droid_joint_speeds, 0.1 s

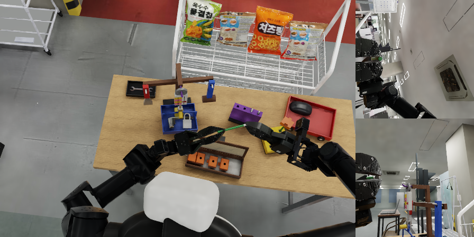R joints 82 -108 -50 -88 -141 45 66, 431 -210 301, 33 92 20, 3 20 -98, 6. L joints -19 26 -51 -95 28 -32 -24, 392 -116 314, 26 -86 43, -91 -37 -20, 7. Camera -8 16 1328, 39 2 -92, 9 -100 2

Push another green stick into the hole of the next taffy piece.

[0.00, 0.01, 0.00, -0.02, 0.00, -0.02, -0.02, 0.76, 0.00, 0.00, 0.00, 0.00, 0.00, -0.01, 0.00, 1.00]
